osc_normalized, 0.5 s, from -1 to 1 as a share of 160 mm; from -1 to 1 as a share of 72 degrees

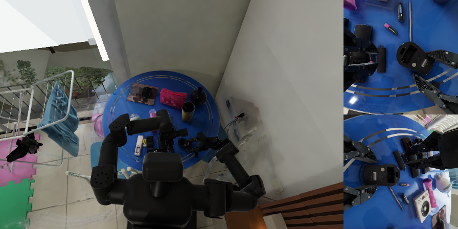R 415 -142 25, 13 71 -69, 99 -17 0, 57. L 382 -13 38, 2 -7 -100, -94 -35 0, 25. Camera -129 -42 1389, 49 2 -87, 9 -100 2

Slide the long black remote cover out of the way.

[0.000, 0.000, 0.000, 0.000, 0.000, 0.000, 0.19, 0.007, -0.089, -0.112, -0.017, -0.007, -0.006, 0.93]
